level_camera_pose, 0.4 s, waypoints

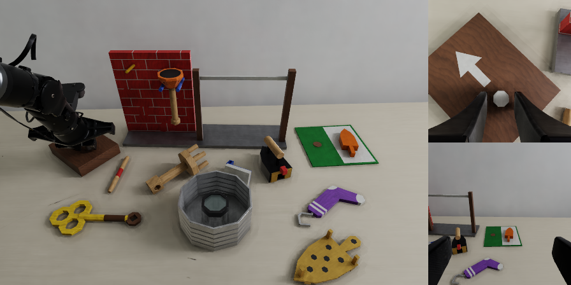R 279 217 185, -1 7 100, 100 0 1, 100. L -298 405 511, -5 87 49, 99 0 10, 27. Camera 452, -1 62 78, 100 2 0
R570554296499507600600500501100 L425601378495587549599500510027

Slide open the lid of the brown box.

L425601379495586550599500510028
